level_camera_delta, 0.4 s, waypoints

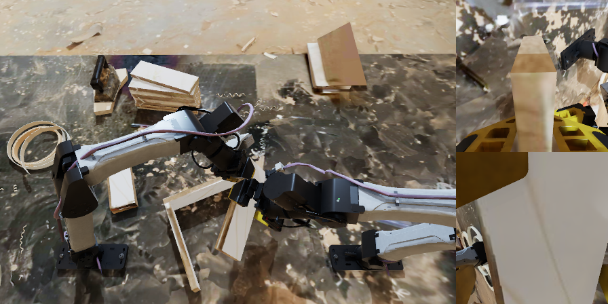R 37 662 243, -68 69 25, 65 72 -24, 94. L 41 661 320, 60 76 -23, 72 -65 -24, 16. Camera 859, -1 85 52, 100 1 0

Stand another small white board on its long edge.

R520483494500499499501 L502490499500501496484
